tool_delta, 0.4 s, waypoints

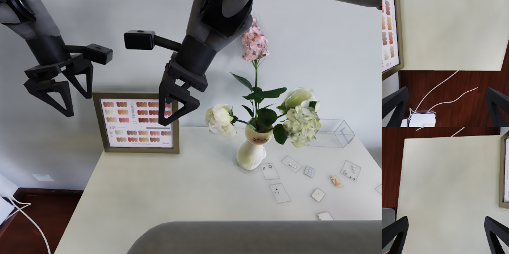R -48 235 280, -49 85 -20, -3 22 98, 86. L -252 262 333, 15 97 -21, 2 -22 -98, 86. Base. Camera 574, 0 72 70, 100 0 0

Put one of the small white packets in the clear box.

R500501500500500500501 L501500499500500500501 B496481515
